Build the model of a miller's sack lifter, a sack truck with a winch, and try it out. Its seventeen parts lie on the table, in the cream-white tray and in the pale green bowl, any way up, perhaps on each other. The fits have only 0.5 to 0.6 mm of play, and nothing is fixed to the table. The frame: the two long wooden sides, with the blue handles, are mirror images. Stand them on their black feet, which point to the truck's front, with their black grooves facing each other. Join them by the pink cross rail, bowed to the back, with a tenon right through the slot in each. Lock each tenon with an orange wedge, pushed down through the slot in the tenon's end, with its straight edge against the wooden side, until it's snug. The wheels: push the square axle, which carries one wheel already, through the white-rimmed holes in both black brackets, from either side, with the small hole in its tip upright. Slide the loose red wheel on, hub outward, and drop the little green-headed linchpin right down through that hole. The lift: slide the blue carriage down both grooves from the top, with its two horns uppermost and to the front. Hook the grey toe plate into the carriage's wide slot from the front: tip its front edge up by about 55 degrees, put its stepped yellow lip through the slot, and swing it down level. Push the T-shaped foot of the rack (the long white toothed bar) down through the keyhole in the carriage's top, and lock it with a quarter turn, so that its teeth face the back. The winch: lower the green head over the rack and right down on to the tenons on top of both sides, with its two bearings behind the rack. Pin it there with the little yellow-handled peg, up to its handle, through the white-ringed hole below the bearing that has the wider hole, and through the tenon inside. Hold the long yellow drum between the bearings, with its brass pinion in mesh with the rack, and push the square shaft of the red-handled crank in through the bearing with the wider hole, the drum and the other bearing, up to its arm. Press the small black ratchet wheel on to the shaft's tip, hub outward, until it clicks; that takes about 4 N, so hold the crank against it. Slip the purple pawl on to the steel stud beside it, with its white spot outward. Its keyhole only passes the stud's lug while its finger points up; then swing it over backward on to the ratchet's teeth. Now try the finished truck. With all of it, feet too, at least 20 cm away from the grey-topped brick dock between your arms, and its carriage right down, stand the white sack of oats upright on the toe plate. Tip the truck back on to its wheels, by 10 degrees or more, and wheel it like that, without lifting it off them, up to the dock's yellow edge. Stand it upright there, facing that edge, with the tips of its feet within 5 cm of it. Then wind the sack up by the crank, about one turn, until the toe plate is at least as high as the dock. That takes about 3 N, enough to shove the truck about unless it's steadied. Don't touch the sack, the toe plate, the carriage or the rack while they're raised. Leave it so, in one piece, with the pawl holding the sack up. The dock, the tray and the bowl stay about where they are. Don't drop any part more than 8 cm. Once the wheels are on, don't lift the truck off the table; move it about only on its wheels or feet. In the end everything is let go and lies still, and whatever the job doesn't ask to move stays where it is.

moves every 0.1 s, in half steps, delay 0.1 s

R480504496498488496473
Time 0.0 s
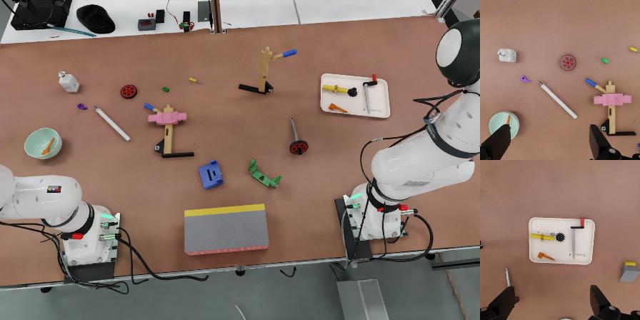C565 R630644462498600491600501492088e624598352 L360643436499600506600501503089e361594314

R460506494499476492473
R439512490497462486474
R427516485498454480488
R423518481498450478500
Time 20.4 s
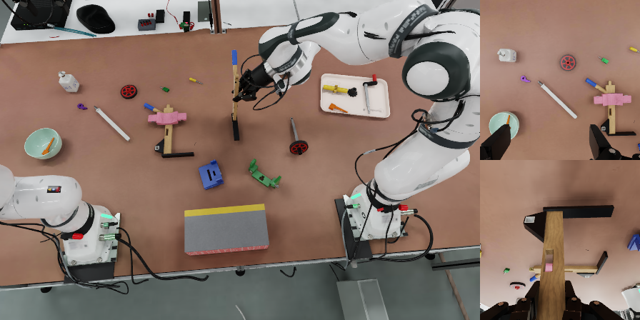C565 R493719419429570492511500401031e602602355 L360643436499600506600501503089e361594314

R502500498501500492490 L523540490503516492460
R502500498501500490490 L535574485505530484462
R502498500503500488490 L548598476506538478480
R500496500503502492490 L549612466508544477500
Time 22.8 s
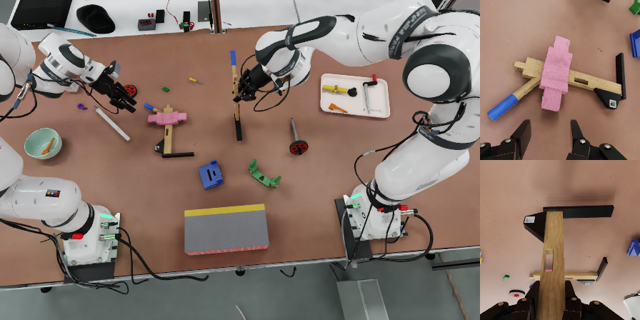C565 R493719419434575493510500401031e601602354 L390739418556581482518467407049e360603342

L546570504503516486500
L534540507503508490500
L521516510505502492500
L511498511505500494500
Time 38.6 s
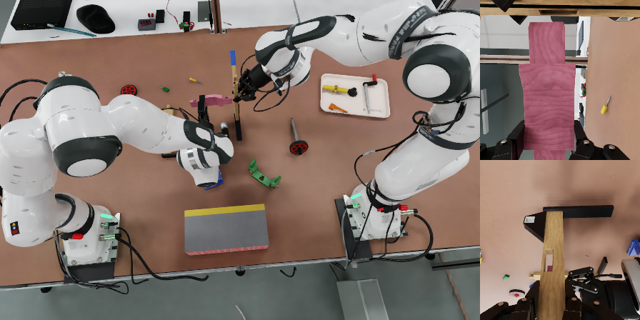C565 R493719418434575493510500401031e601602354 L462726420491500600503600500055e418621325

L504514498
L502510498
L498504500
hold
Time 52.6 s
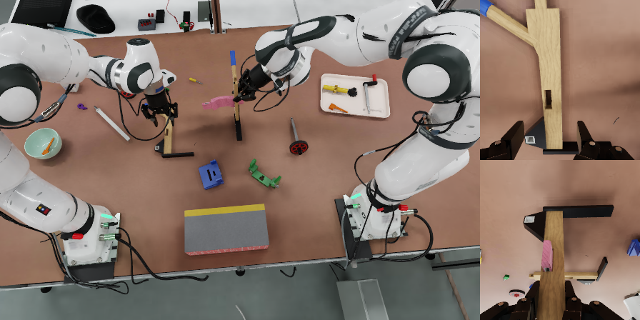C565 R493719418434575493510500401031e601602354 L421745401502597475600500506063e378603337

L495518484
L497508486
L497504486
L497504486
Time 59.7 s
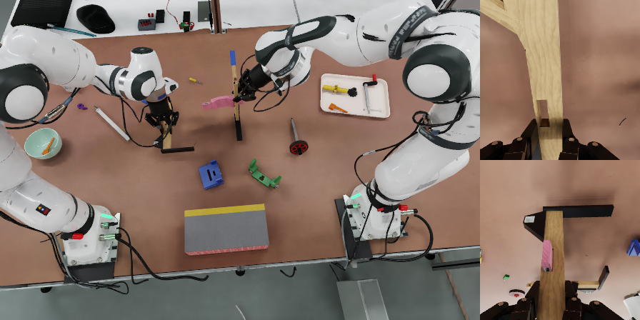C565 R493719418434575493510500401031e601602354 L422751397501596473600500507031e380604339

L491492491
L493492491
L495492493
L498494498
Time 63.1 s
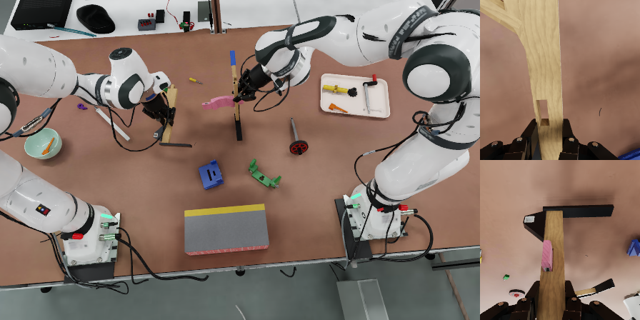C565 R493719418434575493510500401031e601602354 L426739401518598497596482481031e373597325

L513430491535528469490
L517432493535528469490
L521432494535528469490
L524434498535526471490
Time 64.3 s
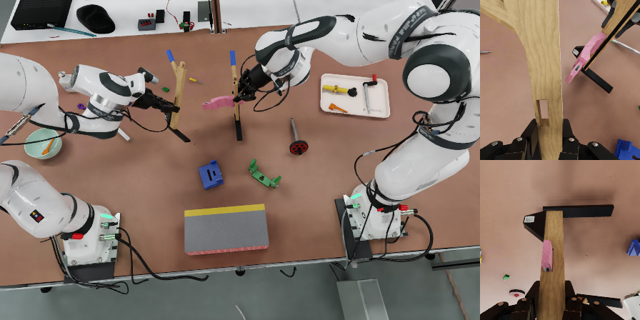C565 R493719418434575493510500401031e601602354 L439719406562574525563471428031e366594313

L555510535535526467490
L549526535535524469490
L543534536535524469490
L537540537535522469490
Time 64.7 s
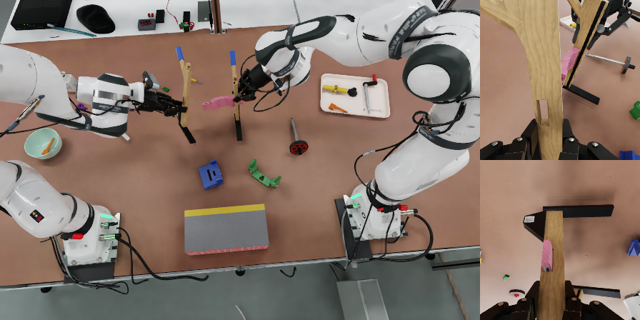C565 R493719418434575493510500401031e601602354 L446721407577559524545477414031e369596320

L533540539535522467490
L531542537535520467490
L529542537535520467490
L525542534535520467490
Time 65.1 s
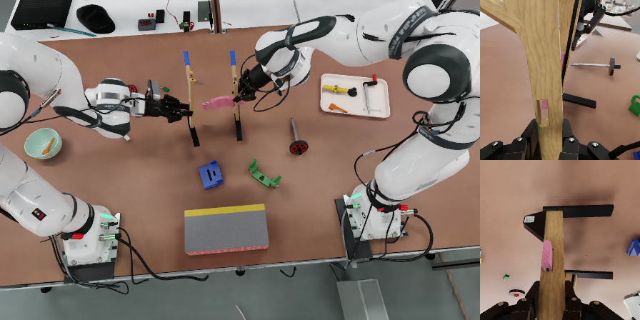C565 R493719418434575493510500401031e601602354 L451728408588543519527486405031e376601333

L525542532535518467490
L527534533529514472490
L530526529522510478490
L524510526513504485490
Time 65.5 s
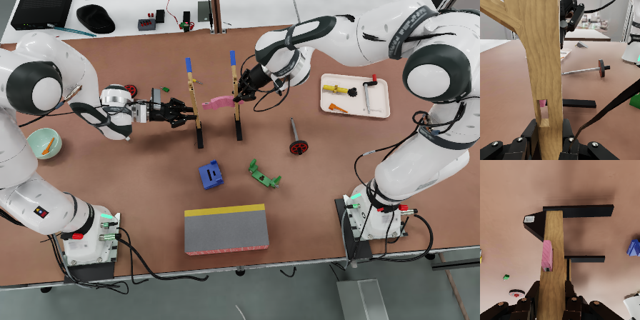C565 R493719418434575493510500401031e601602354 L455736410595529513514498401031e382609346

L518494522509500489490e515518517
L511484517507496491490e508506503
L505478512505496492490
L503480508503494492490
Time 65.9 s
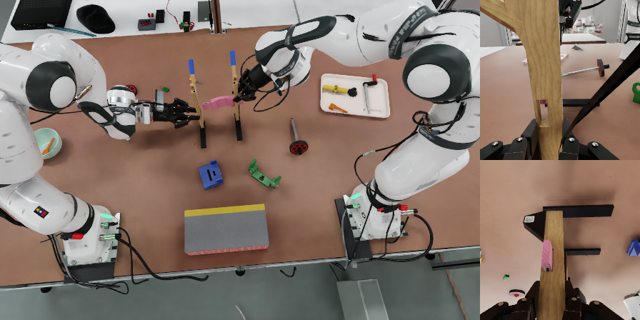C565 R493719418434575493510500401031e601602354 L457738412596526511511502401031e385613351

L503482508503494492490
L503484508503494494490
L501490506502494496490
L500494500
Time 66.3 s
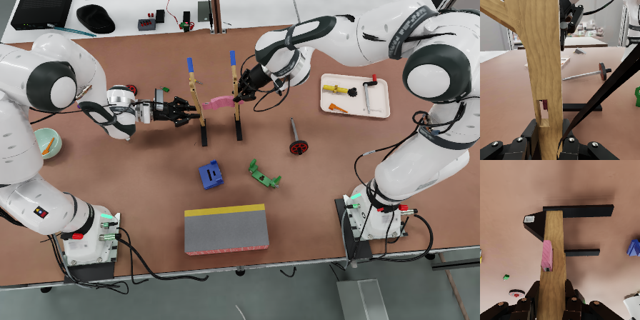C565 R493719418434575493510500401031e601602354 L457736413596523512512502401031e385613351

L498496498
L497498494
L497498494
L496498496
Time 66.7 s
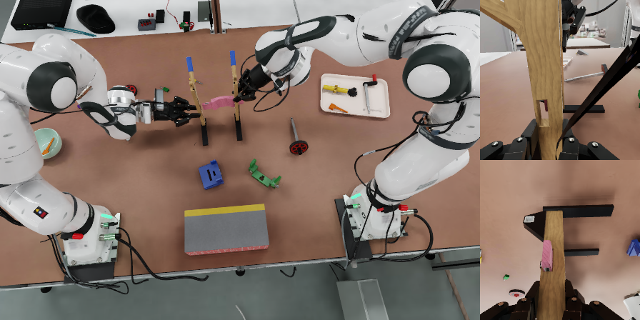C565 R493719418434575493510500401031e601602354 L457736413596523514513503401031e385613351

L498496498
L500494500
L500494500
L500494500
L500496500
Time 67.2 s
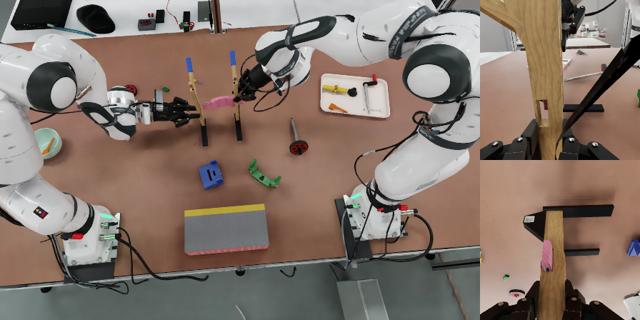C565 R493719418434575493510500401031e601602354 L457736413596523514514503401031e385613351

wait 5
L504500500
L510500501
L514498501500500498490
L518498502
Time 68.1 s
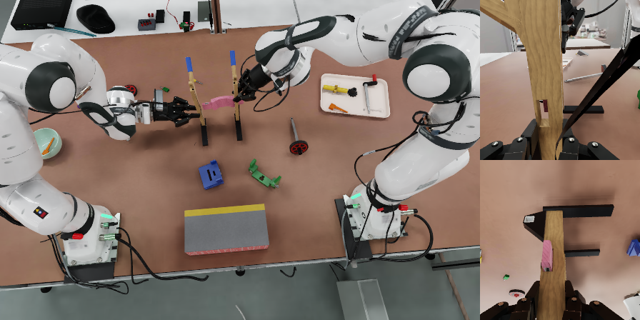C565 R493719418434575493510500401031e601602354 L457736413596522514514503401031e385613350

L514500501
L512500501e514504499
L510500503e512506499
L508502503
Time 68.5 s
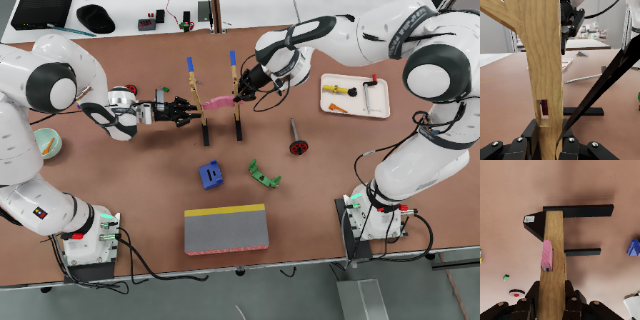C565 R493719418434575493510500401031e601602354 L459735412597522514514503401031e385613350

L506502503
L504502504
L502504504
L502504504
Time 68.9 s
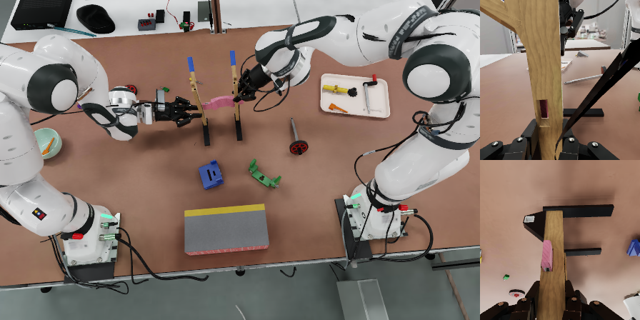C565 R493719418434575493510500401031e601602354 L459735412597522514514503401031e386613349

L502506502
L502506502
L502508504
L502512504
L501510506
L501510506
L503506506
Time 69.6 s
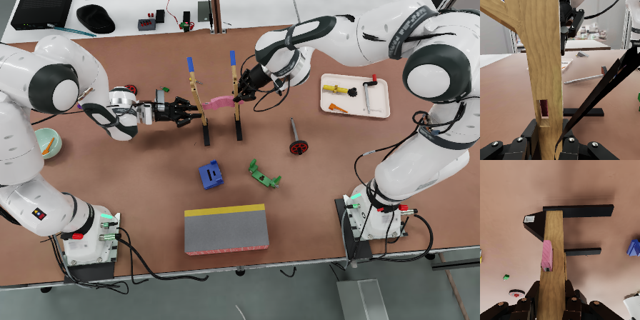C565 R493719418434575493510500401031e601602354 L459735412597521514514503401031e387613350

L503504506
L503504506
L504502504
L502504504
L502504502
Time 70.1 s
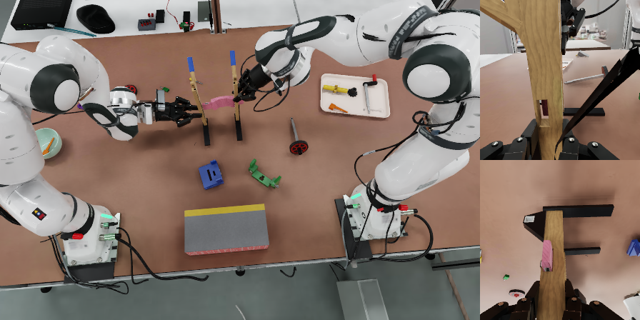C565 R493719418434575493510500401031e601602354 L459736413597521514514503401031e387614350

hold
hold
hold
hold
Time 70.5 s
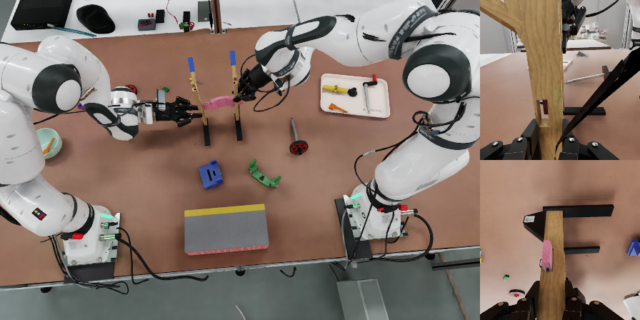C565 R493719418434575493510500401031e601602354 L459736413597522514514503401031e387614351

L500496498
L500494496
L500494496
L500494498
L500494498
L498494498
L498494498
L498494498
L498494498
L498494498
L500494498
L502494498
L504494498
L504496496
L506498497
L506498497e517500489
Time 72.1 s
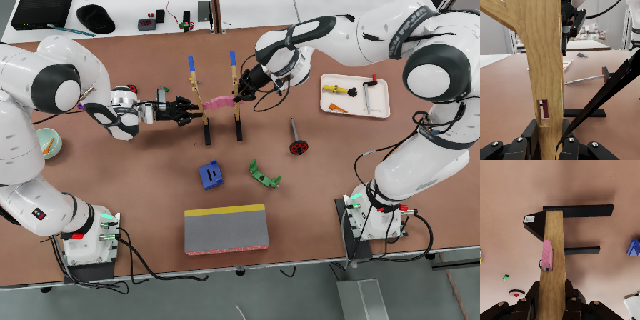C565 R493719418434575493510500401031e601602354 L460736413597521514513503401031e387614350

L506498499e521500488
L506498499
L504500496
hold
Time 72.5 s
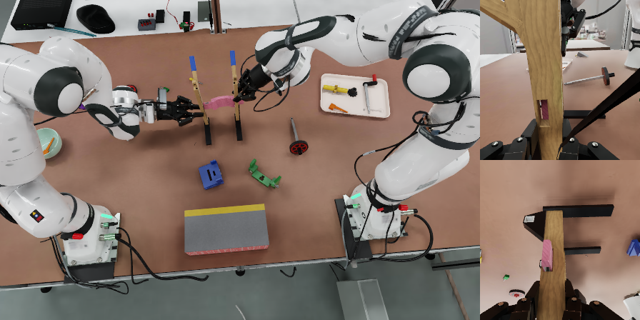C565 R493719418434575493510500401031e601602354 L461735413597522513513503401031e389614349

hold
L496502500
L496504500
L498504498
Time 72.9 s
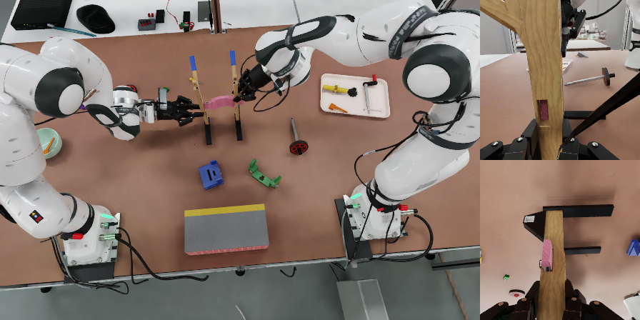C565 R493719418434575493510500401031e601602354 L461735413597522514514503401031e390614349

L500504498
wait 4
L506502501
L512502503
L514502501
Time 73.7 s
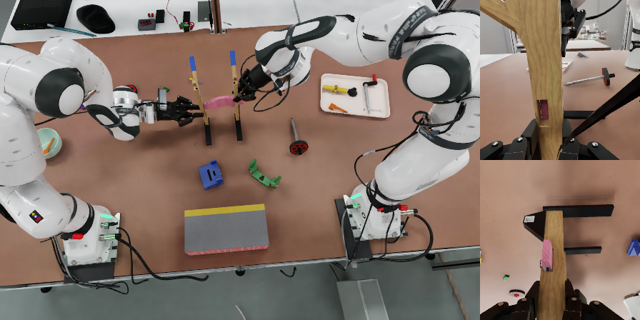C565 R493719418434575493510500401031e601602354 L461735413597521514514502401031e390614348

L518502504
L520504506
L522504506e525508492
L524504506e529510491
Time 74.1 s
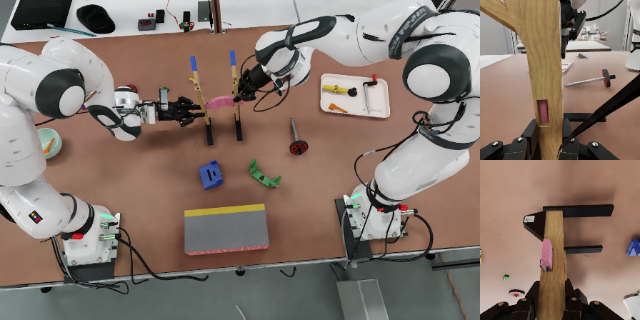C565 R493719418434575493510500401031e601602354 L462734413597521515514502401030e391614348

L528506506
L528506506
L528506506
L529506509
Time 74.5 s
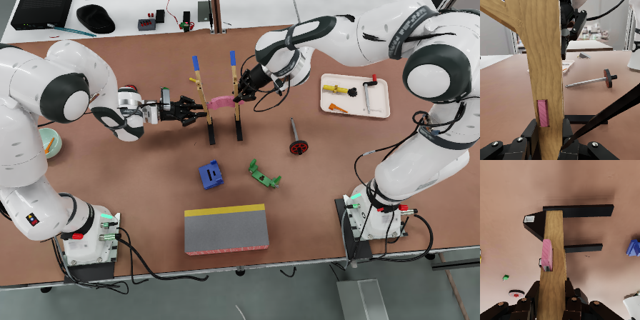C565 R493719418434575493510500401031e601602354 L464734413596521515515503401030e393614346

L529504509e529514495
L534504507e533514493
L538504505
R496500498 L536504505
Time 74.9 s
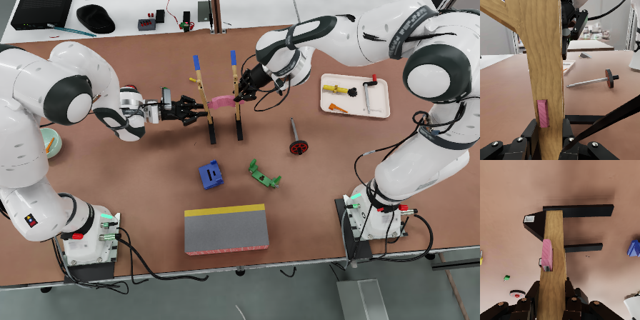C565 R494719419434575493510500401031e602602354 L465734414596522516516503401030e395614345

R496500498 L530504505
L522504506
L516504505
L516504505
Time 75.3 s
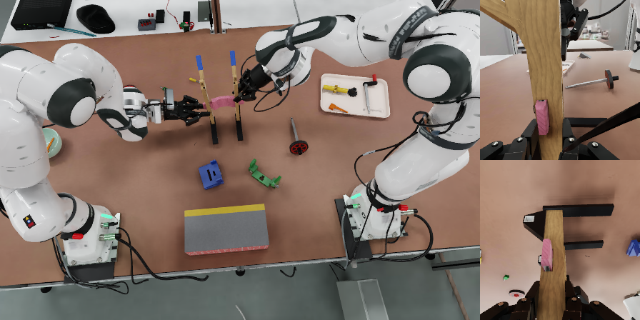C565 R494719418434575493510500401031e602602354 L468734414596521515515503401030e397615345

L514504505
L510504503
L504506502
hold
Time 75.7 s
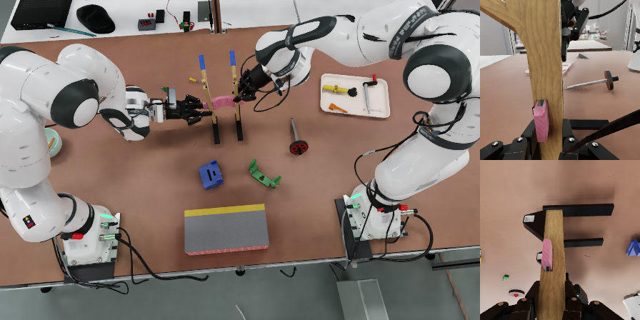C565 R493719418434575493511500401031e601602354 L470735414597521514514503401030e398616345

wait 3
R500506502500498502490 L498504498500500502490
R500510502 L498508498498500504490
R500516502 L500514498497500506490
R500520502500496504490 L500518500497500508490
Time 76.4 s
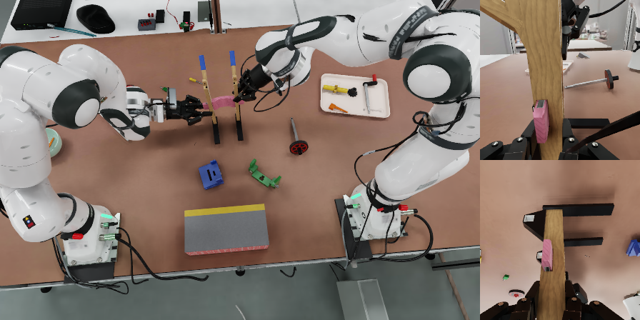C565 R493719418434575493511500401031e601602354 L470735414597522514514503401030e398616345

R498524500500494504490 L500524500497500510490e521506490
R498528500498494504490 L500526498497500512490e525508488
R496530500497494506490 L498528498499500510490
R494528499497494506490 L496526500499500508490
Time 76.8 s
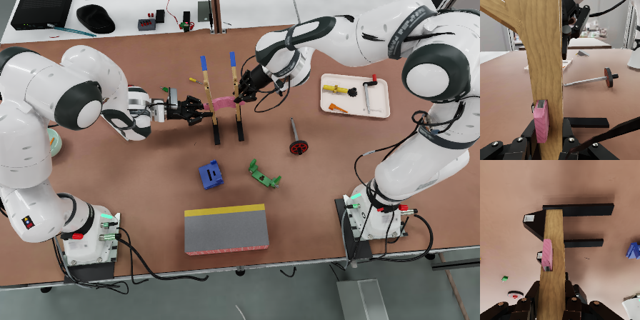C565 R494721418435575492512500401031e601602355 L470737414596524513513501401030e400617345

R492526499497496506490 L496520504501498506490
R492522501497496506490 L493516505
R490516503499496506490 L493510505e521506488
R492512503499498506490 L493506505e519504486
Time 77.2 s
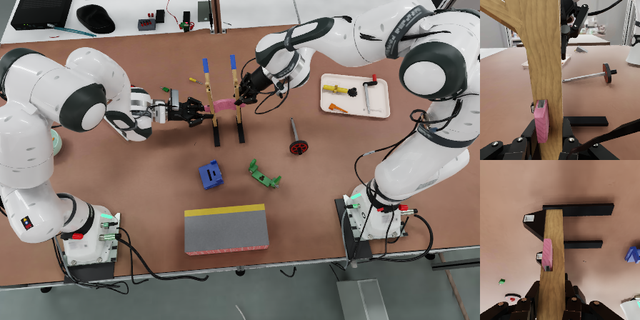C565 R494723418435575491513500401031e601603356 L470739413596525512512501401030e402618345

R491510505499498506490 L493504505
R491510505499498506490 L496504504
R490510503499498506490 L496504502
R490508503 L494504499
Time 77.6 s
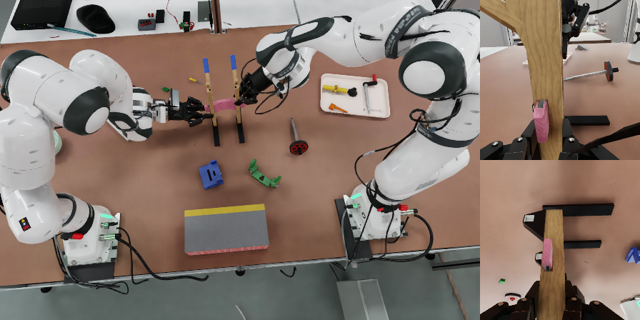C565 R495724418434574491513500401031e601603357 L470739414596526513513502401030e403618343

R490504503 L494500499
R490502501 L496500498
R494502497
R496502496 L500500496
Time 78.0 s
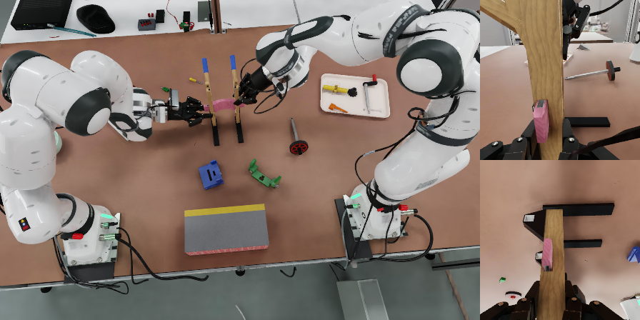C565 R494725419433573491513500401031e600604358 L470740415595526514514502401030e404619343

R498502496 L503500494
R498502496 L503500494
R498502496 L503500494
R498502496498498500514 L500500496
R498502496498498500512 L498500500
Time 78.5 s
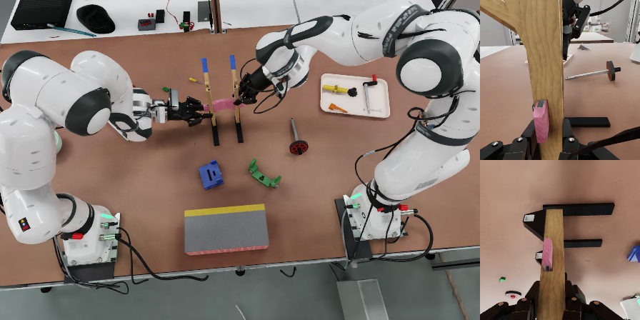C565 R494724419432573491513500401031e600604359 L469740415595526514514502401030e404619343

R498502496498498500512 L500500500500500500514
R500502498500500500508 L498500500500500500513
R512508503 L496500504500500500513
R514510503 L491502505500498500506
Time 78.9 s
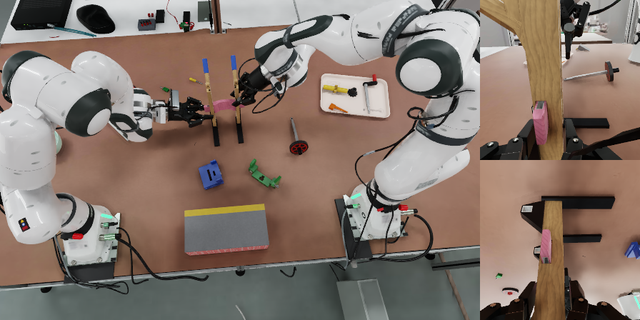C565 R491723418431572489515499401043e600604359 L470739414596526513513502401040e404619343

R516510503 L489504507
R514508503 L487504509
R514508503 L487506507
R512506503 L487506507
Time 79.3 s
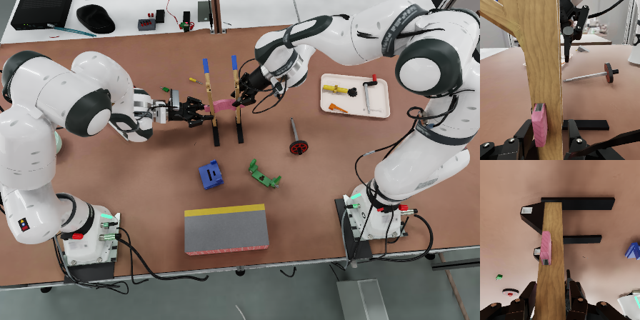C565 R492724418432572489514499401042e600604359 L471739414596525514514502401043e404619343

R510502503 L490506505
R506500501 L492504503
R504498500 L496504502
R502496500
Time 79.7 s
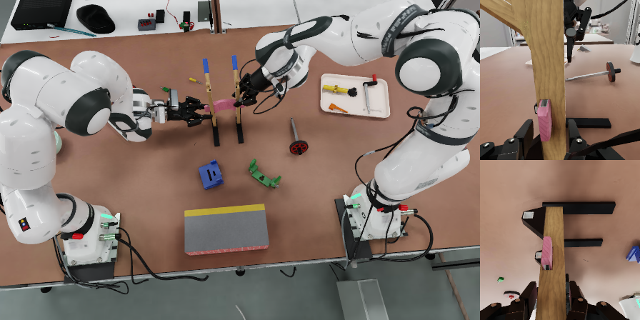C565 R493725418432573490514500401042e600604359 L469739415596526515515502401043e404619343

R502496498
R500496498
R500496498
R500496498
R500496498
R500496498
R500496498
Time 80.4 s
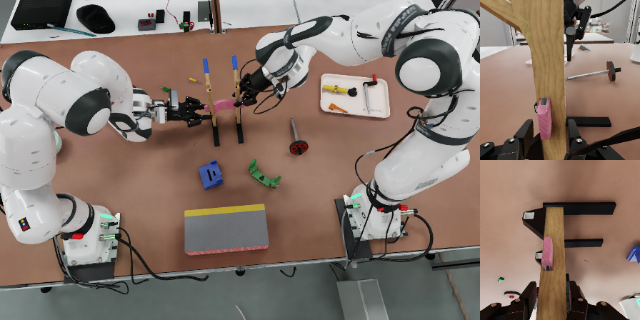C565 R493725418432573490514500401042e600604359 L469740415595526515515502401043e404619343

R500496498
R500496498
R500496498
hold
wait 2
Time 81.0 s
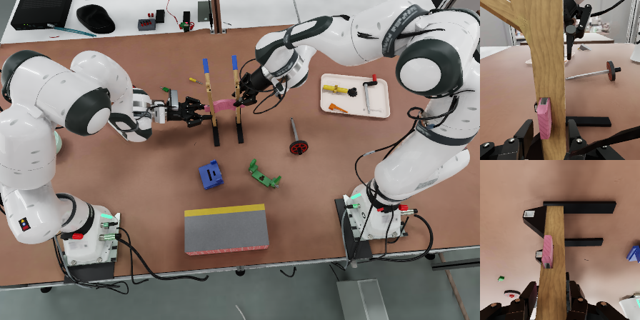C565 R493725418432573491514500401042e600604359 L469740415595526515515502401043e404619343

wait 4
R510490501 L486494499
R518478502 L470490495
R530466503 L453484492
R538456501 L437480486
R550444500 L416470478496500504500e466462477
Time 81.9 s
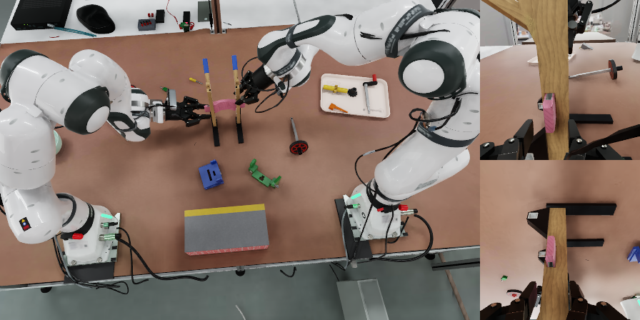C565 R495722419432573492513501401042e602603356 L466740416595527516516502401043e402618344

R558438501 L400464473491496505500e455450466
R578426501 L379460465483488511500
R596420503494498495500 L367458456476482516500
R612414502495496493500 L358460451472478520483
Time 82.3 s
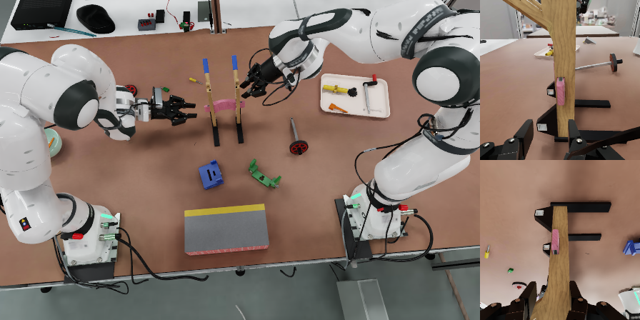C565 R502713421431572492513502401042e606599348 L450738415593532518519501402043e396613342

R620412501497498494500 L358456449470476519483
R617418498497498494500 L358456447470474517485
R609428496497498494500 L358458449470472517500
R589446494497498494500 L360462449471472515500
